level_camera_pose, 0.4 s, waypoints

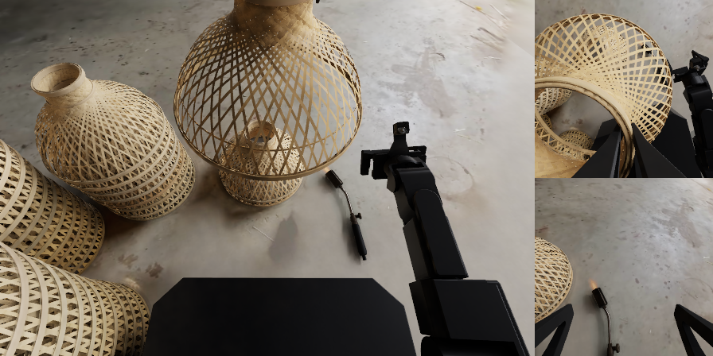R 314 519 380, 11 54 83, 99 -17 -3, 99. L 58 138 352, 9 96 25, 95 0 -33, 10. Base. Camera 888, 0 87 50, 100 0 0
R578630345511554583599483497099 L515535338509596525595500467010 B500500500

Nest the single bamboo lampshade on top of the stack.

L515535338509596525595500467003 B518505499
